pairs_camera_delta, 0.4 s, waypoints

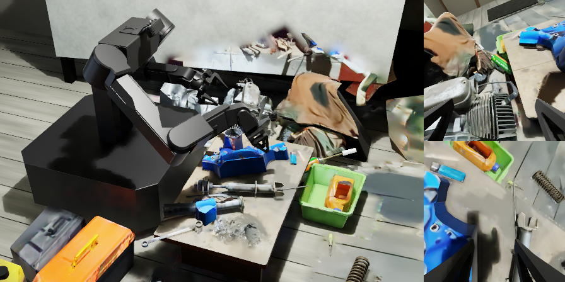R 197 24 1875, 54 75 38, 17 34 -92, 49. L 37 -198 2175, 87 48 -1, -41 74 -53, 99. Camera 1215, 0 -83 -56

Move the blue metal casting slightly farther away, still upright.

R: position x=-78 y=-60 z=+29 rotation rx=+8.5 ry=+2.3 rz=-2.8 grip=+37 | L: position x=+0 y=+0 z=+0 grip=+1
